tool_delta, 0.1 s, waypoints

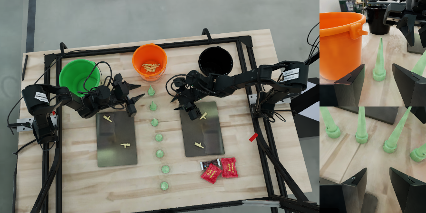R 53 984 266, -72 66 -23, -40 -13 91, 32. L -95 964 325, 87 29 39, 41 0 -91, 39. Camera 1035, -1 97 25, 100 1 0

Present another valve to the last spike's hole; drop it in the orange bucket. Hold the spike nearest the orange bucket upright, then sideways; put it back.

R497498496502497497499 L496500501500500500502
